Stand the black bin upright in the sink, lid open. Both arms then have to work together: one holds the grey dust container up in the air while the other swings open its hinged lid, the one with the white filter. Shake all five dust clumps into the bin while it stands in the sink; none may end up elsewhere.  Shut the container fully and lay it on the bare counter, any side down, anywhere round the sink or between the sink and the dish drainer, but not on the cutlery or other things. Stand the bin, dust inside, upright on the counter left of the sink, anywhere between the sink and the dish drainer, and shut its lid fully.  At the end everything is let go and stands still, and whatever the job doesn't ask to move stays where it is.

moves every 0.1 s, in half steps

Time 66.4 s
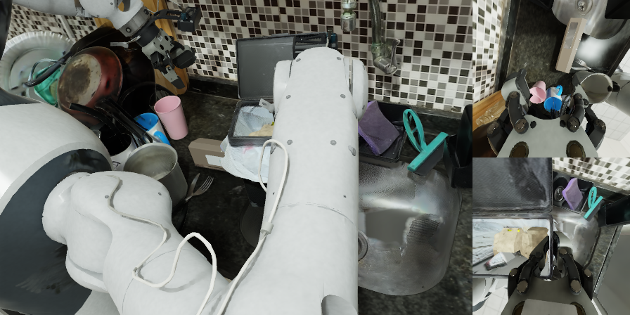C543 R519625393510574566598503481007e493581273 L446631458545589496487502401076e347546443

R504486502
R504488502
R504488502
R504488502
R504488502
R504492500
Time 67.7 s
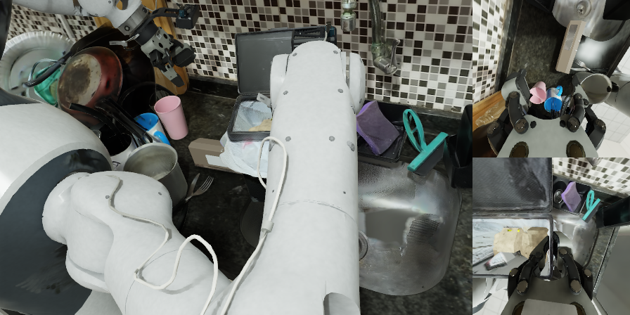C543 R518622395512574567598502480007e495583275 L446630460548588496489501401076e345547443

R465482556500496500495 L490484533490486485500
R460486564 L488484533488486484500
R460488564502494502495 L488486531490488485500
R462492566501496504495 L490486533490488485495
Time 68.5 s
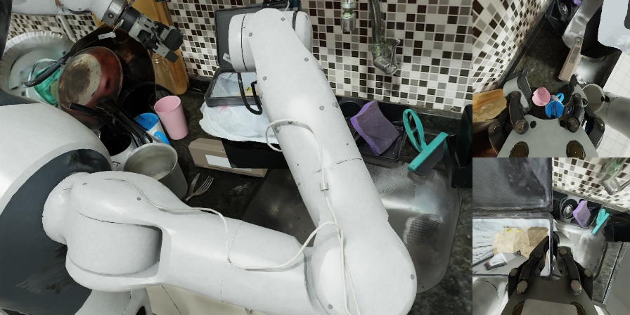C543 R507619419513574566598502479007e514610309 L442622473568573495507487401072e330553446

R457496571 L490484533488488482500
R459496568502500502495e509500578 L490486533490488485500
R461498568e507488575 L490486535490486485500
R466494566 L490486535490486485500
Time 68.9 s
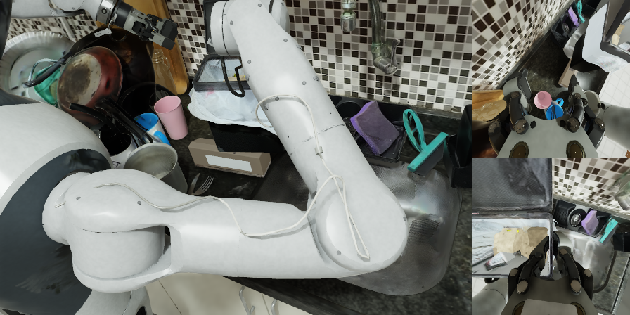C543 R501619433513574566598503478007e516611325 L440618480577563497514478403072e325556447

R464496566500500498495 L488486535488486484495
R461498568 L488484535488486484495
R462498566500500500495e496474564 L490486535490486485500
R464500566e495466560 L490486533490488483500
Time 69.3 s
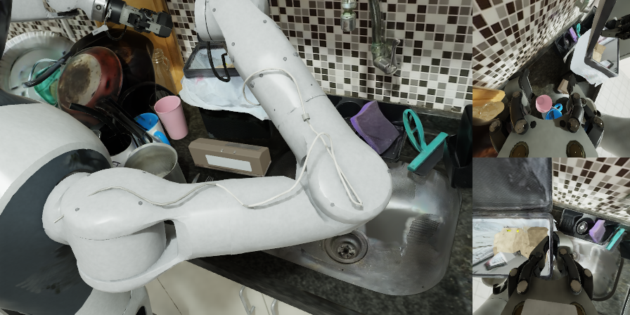C543 R494619446513574566597503477007e515609340 L438613487585553500520469407067e320560448

R468500567500502498495 L490484533488488482500
R468502563 L490486533490488485500
R467518558 L493486527492490487500
R471532557500502500495e484492544 L493488523491490489500
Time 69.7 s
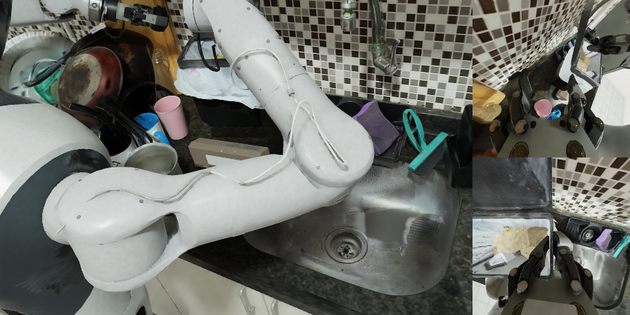C543 R489621458515574566597503475007e512607350 L436610493590544504523460411067e317563448

R477532541e490490529 L496492516495492493500
R489542521 L497498506
R497550510 Le496510503
R498560504
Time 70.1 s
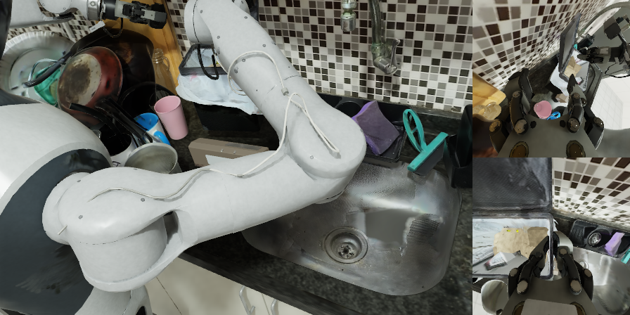C543 R488630463515574566597503474007e511609353 L436609495590542506525459412067e316564449

R498536500 L502504496
R500528500 L500506496
R500526502 L500504498
R498530500
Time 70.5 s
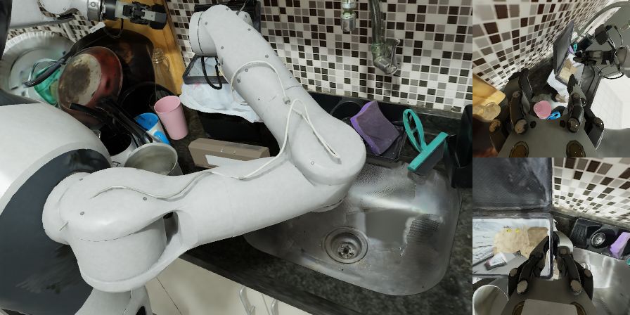C543 R488636463515574566596503474007e511612352 L436610495590542505525459412067e316565449

R498524500
R498520500
R498516502
R500514500
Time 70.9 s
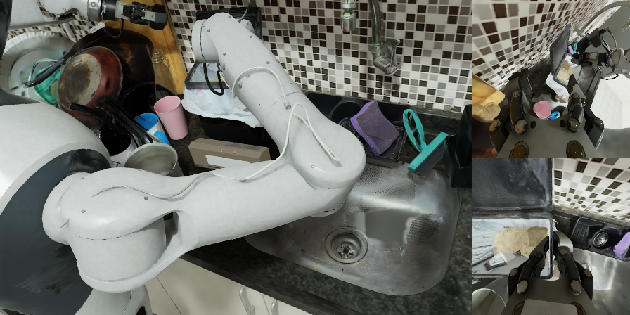C543 R488639464515574566597503474007e510613352 L436610495590543505525459412067e316565449

R500512500
R500512500
R498512502
R498510500
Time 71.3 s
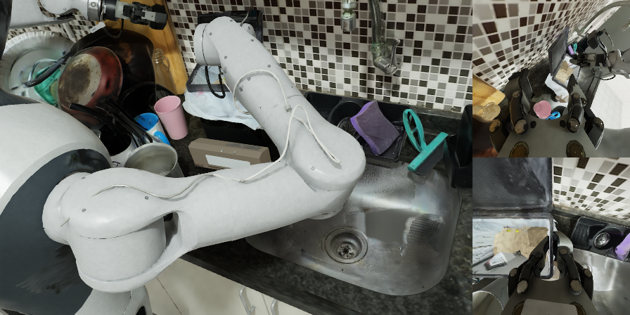C543 R488641464515574566596503474007e510614351 L436610495590543505525459412067e316565449

R498504500
hold
hold
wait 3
R498502500500498500537
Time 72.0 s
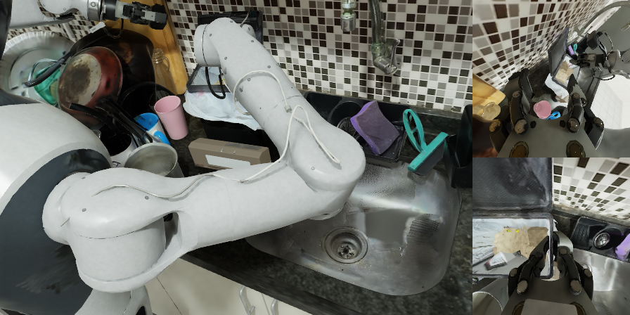C543 R488641464515574566597503474011e510615351 L436609495590542505525459412067e316565449

R498502500500498500537
R500504498500500500527
R500504498500500500508
hold
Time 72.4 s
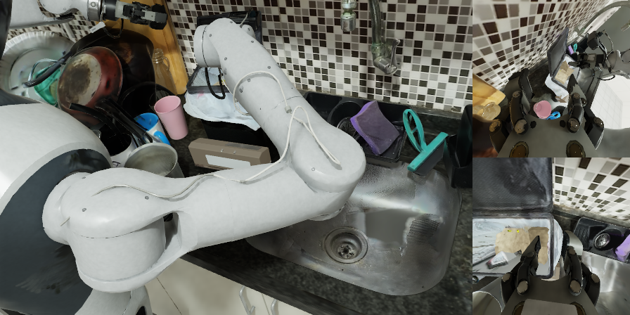C543 R488641464515573566597503475042e510615351 L436609495590542505525459412067e316565449

hold
hold
R497478492 L518508500
R496454481 L534516500
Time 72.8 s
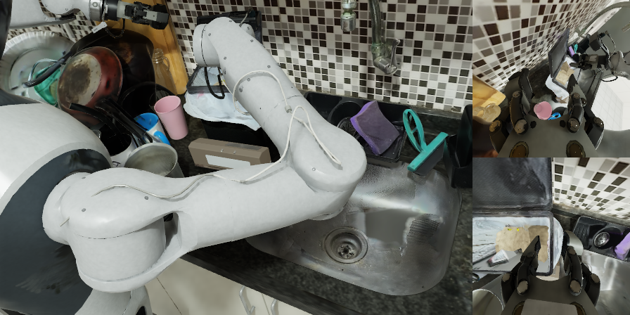C543 R487639462515574566597503475042e511614351 L438610496590542506525459412067e318565450

R497434471500500500505 L547522496
R501432462500500500505 L551522498
R501434460 L551524498
R508458449500500498519 L551524496
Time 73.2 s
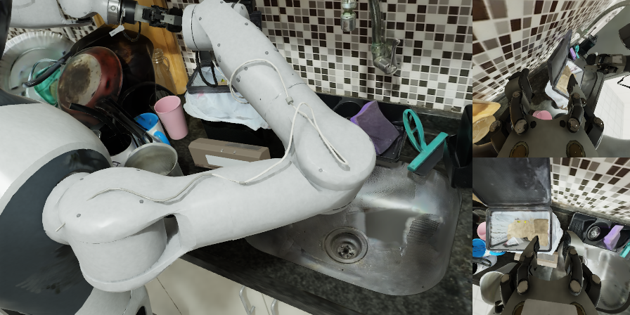C543 R487628454515575565597503475050e513608347 L447615496590542506525459412067e327565452

R514480435500500498518 L551522496
R517492428498502500511 L551522498
R512496453 L532514498
R512496453498500500519e510480451 L521508493504504499495
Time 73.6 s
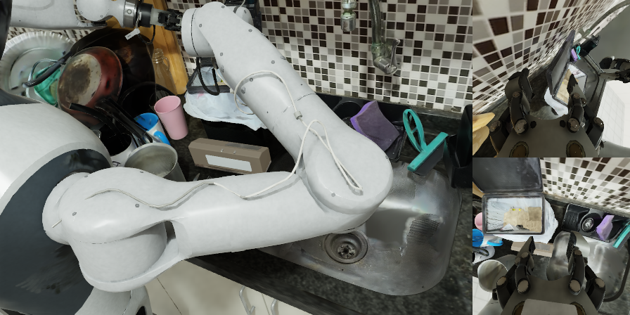C543 R489626443515575564597503475068e516606336 L455618496590542506524459412067e334566454

R512498437496500500518e510478435 L520502488510508499495
R523494428496502498511 L522506483512510499500
R514498453 L516502488508506499500
R514498453498500498518 L504498484512508499493
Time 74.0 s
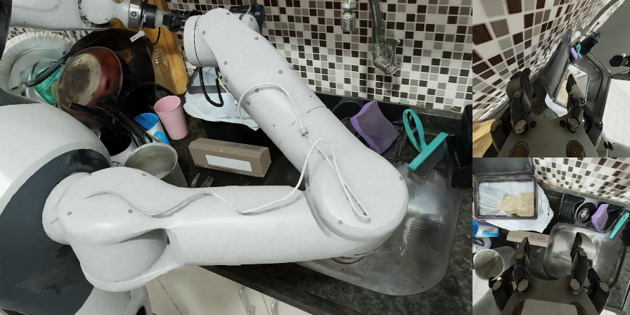C543 R492626432515577562597501475086e517604325 L458619494591542504520466408062e336566455

R512498437498500500518 L499492478518512500493
R517496428498500500511 L495490473518516500500
R514498453 L496492483512510499500
R513498457498502498511 L496492481516512500494
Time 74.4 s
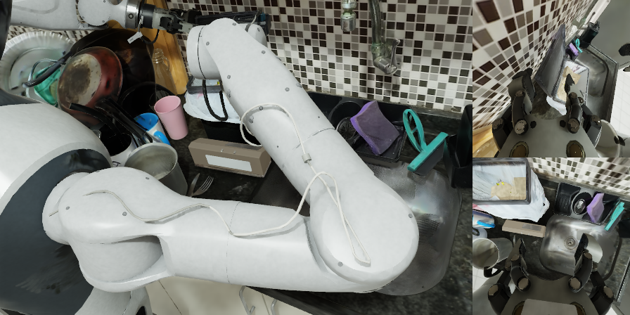C543 R494625420515577561597501475102e516602313 L457617490591541501511478403056e335565454

R511498447496500500510e488480438 L494490471526518499494
R509498463498500500506e490482452 L492490465531520498500
R510496487 L491494463531522498500
L493498463531522498500
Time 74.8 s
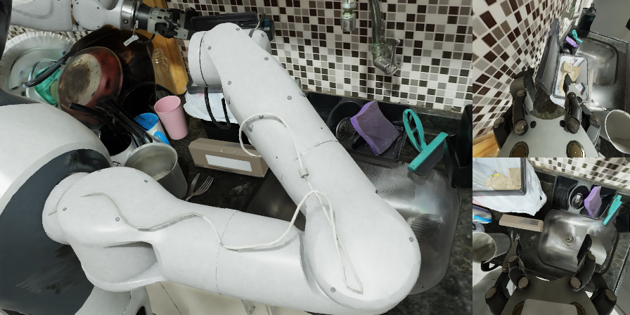C543 R495625414515578560597501475110e515600306 L456616483591540497497500400051e333563453

L492500465531520498500
L492504465531520496500e482506500
L492504465529520496500e482508502
L494508465527520493500
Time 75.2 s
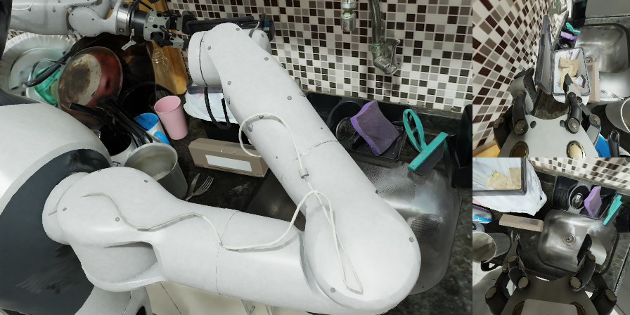C543 R495625414515578560597500475110e515600306 L454617477592539493483524404051e330563452

L494510465529522492500
L492516467529522494500
L492518469529520494500
L492520471529518494500
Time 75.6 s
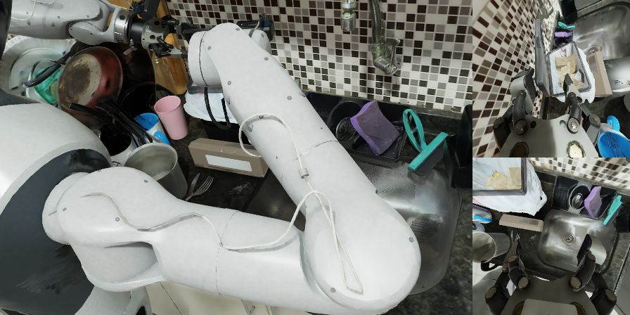C543 R495625414515578560597500475110e515600306 L453619471593536488471547416051e328565453

L494522471529518494500
L493522475525518493500
L495522479521516493500
L496518483517512494500
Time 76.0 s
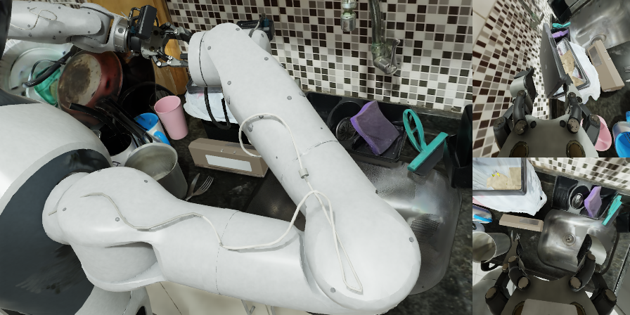C543 R495625414515578560597500475110e515600306 L452622468593533484466563430051e328566453

Re499488496 L496512487508506499500
Re499488496 L497510490506506499500
R504496500 L497508492510508497500
L497512490510506497500
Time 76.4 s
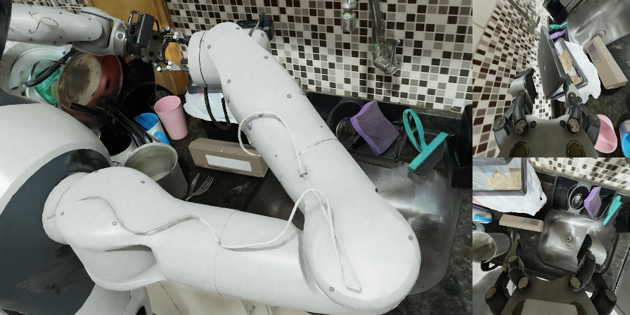C543 R495625414515578561597500475110e515599305 L452623466593532482464568436051e328566453

L497510490508506497500
L498512486508508499500
L497510492508506499500
L499508492
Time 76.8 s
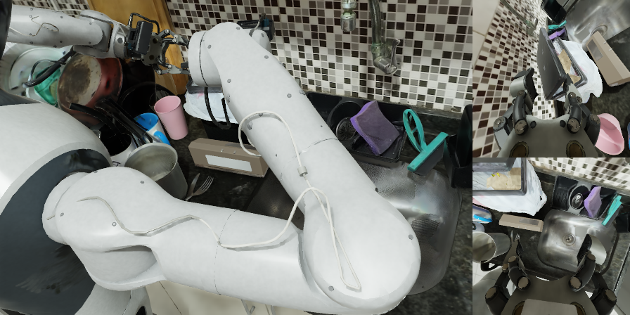C543 R495625415515578560597500475110e515599305 L452625465593532481463573443051e328567453

L499506494
L501504494
L501504494
L501504494
L499502496
L499502496
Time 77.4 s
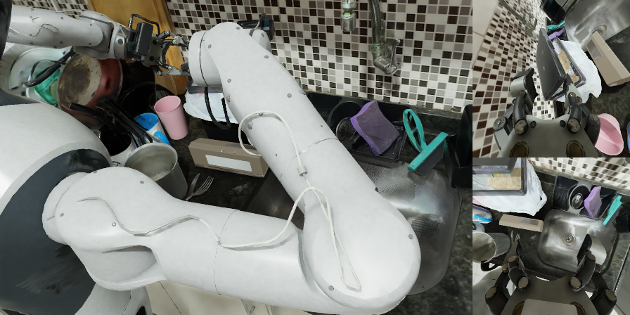C543 R495625415515578560597500475110e515599305 L451625465593532480463573443051e328567453

hold
hold
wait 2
L485496504
L471492508
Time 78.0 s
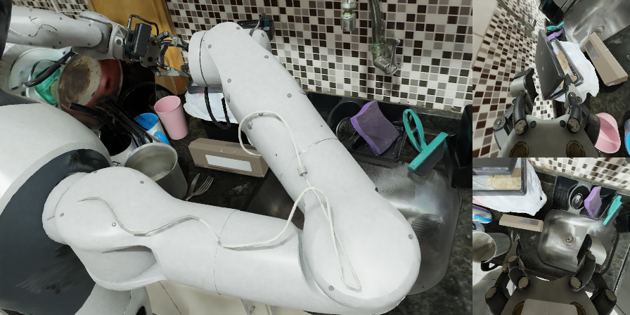C543 R495625415515578560597500475110e515599305 L450625464592532479462573443051e326566453

L452480516496496501508
L439470517491496505508
L460474515496496501505
L468460514487490506527
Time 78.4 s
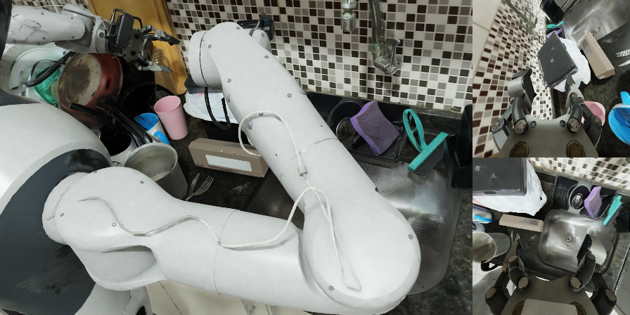C543 R495625415515578560597500475110e515599305 L440621467592535480461568438063e317565450

L463448509476488517526
L460428515474486517540
L460428517474484517528
L476454515487490508517
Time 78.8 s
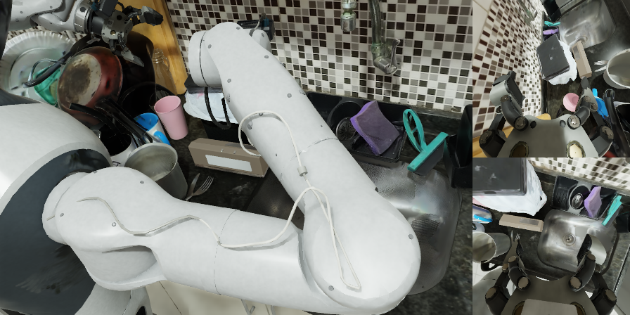C543 R495625415515578560597500475110e515599305 L432610468588543481459549423108e311561445

L495480511
L497500506
L500500504
hold
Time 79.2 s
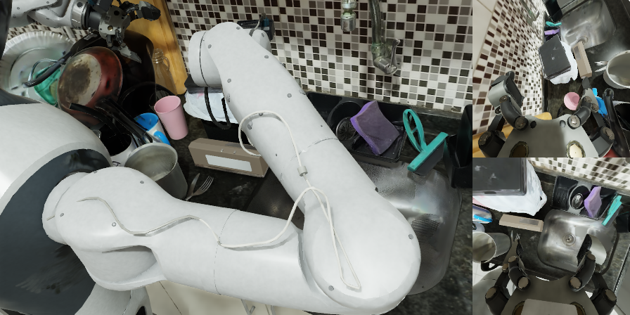C543 R495625415515578560597500475110e515599305 L432608469588543481460549423110e311561444

hold
hold
hold
hold
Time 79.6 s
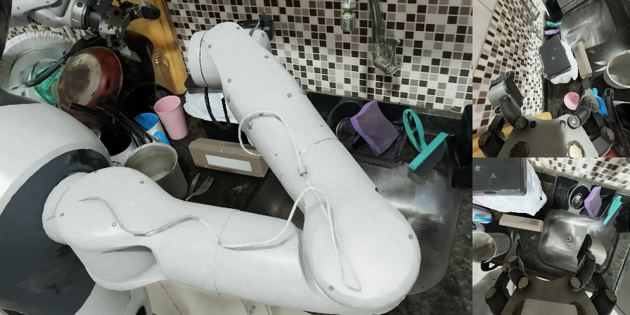C543 R495625415515578560597500475110e515599305 L432608469588543481460549423110e311561444

hold
hold
hold
hold
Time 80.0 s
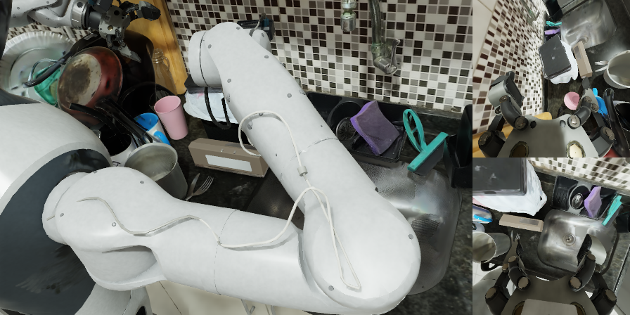C543 R495625415515578560597500475110e515599305 L432608469588543481460549423110e311561444

hold
hold
hold
hold
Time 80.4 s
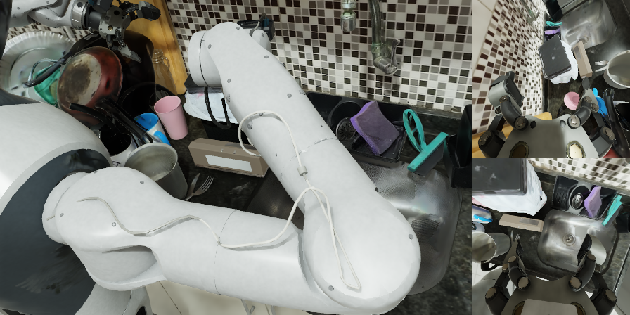C543 R495625415515578560597500475110e515599305 L432608469588543481460549423110e311561444

done
